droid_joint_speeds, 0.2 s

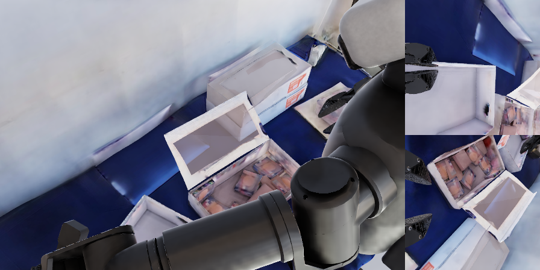R joints 46 -21 -21 -155 9 44 63, 249 -202 161, 43 56 -71, 79 -61 0, 51. L joints 104 115 32 -54 77 -51 -50, 376 413 55, 24 -72 -65, -95 -32 0, 3. Camera -109 544 1062, 47 -41 -78, -66 -75 0

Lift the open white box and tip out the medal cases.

[0.00, 0.00, 0.00, 0.00, 0.00, 0.00, 0.00, 0.45, 0.29, 0.14, 0.12, 0.25, 0.18, -0.10, -0.08, 0.72]
